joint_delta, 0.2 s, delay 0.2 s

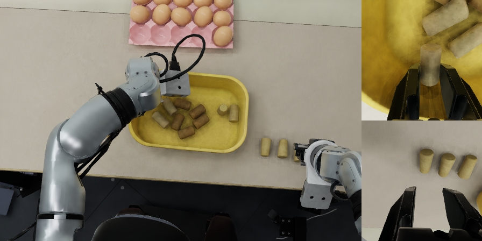R joints -98 -93 106 -5 -53 -50 17, 263 -257 88, 29 0 -96, -2 100 -1, 29. L joints -96 26 -98 38 -34 54 -62, 342 78 33, 0 2 -100, -97 -23 -1, 18. Camera 85 -27 904, 25 3 -97, 13 -99 0

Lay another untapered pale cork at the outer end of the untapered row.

R500500500500500500500501 L406452471621485609354487
